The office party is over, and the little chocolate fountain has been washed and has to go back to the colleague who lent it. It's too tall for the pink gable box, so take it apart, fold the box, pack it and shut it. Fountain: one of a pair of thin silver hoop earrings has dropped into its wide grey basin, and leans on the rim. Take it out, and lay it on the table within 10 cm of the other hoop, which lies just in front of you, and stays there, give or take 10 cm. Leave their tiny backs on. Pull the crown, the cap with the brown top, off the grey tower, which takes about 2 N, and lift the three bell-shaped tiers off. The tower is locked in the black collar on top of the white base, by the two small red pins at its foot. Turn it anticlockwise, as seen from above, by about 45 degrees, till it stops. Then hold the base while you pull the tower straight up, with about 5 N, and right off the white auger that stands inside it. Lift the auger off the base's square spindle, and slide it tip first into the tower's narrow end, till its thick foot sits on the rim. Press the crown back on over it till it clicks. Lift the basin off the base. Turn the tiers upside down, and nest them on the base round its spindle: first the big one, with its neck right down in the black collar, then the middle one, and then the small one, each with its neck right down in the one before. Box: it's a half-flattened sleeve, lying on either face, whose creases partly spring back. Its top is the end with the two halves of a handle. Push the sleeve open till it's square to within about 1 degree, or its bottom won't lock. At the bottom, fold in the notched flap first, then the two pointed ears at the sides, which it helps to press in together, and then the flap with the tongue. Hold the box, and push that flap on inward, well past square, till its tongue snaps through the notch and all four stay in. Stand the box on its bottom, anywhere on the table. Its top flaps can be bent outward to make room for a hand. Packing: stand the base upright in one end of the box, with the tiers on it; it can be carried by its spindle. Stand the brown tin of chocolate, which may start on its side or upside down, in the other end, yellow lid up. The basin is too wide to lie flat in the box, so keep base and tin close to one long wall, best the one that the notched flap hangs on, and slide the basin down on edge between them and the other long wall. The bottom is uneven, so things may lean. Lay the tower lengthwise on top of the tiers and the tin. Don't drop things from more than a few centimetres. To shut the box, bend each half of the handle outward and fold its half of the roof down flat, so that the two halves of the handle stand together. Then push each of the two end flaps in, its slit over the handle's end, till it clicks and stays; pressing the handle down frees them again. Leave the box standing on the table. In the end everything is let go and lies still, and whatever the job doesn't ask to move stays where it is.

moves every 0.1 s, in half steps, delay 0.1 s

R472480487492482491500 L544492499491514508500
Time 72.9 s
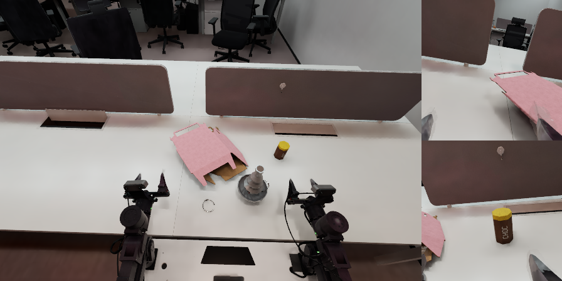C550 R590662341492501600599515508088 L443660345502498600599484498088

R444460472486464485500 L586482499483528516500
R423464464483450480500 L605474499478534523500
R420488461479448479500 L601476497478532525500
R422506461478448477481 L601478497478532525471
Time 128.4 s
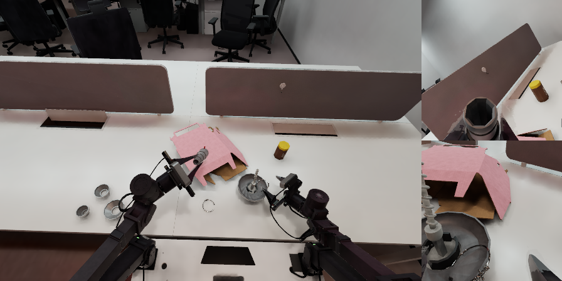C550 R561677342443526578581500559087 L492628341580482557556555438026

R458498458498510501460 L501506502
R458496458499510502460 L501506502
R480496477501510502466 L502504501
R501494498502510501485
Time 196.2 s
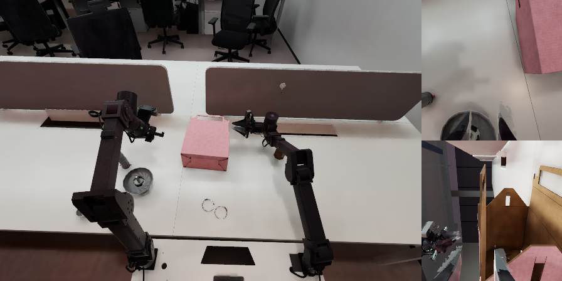C550 R530673424401500511500600500028 L440642376512591540596500471023

R463502499
R449500501
R450502506
R472510508
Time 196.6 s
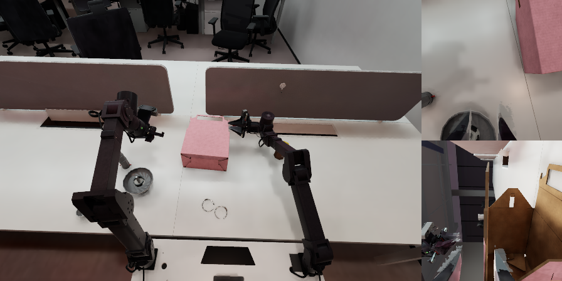C550 R522670423400499510499600501028 L440642376512591540596500471023

R493518508492504500500
R502514507494504500472
R503512505496502499472
R501512504498502499485
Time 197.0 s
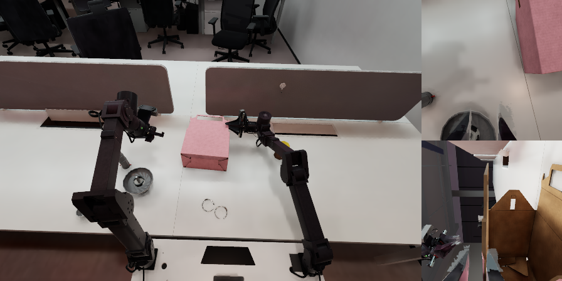C550 R521671424401499511499600499002 L440642376512591540596500471023

R501512504
R499488489511502499500
R497464474521502498500
R494440452537500497498
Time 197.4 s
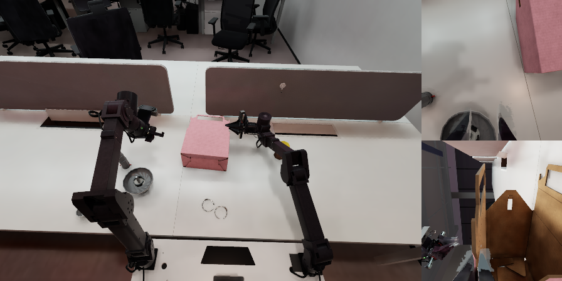C550 R522672422401500513500600501002 L440642376512591540596500471023

R491424441549498496498
R487416425558498495498
R488416415562498496498
R489424400566500495498
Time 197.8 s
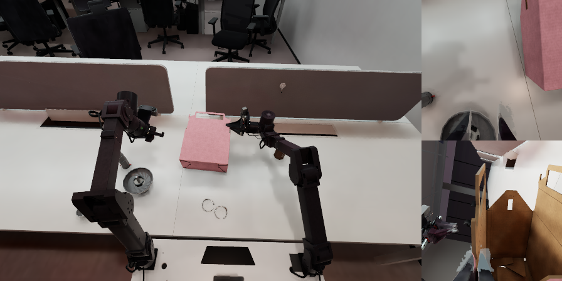C550 R520658409401500512504595531002 L440642376512591540596500471023

R488432394569500494498
R495446388567506493498
R498460384563512492498
R504474384559520491498
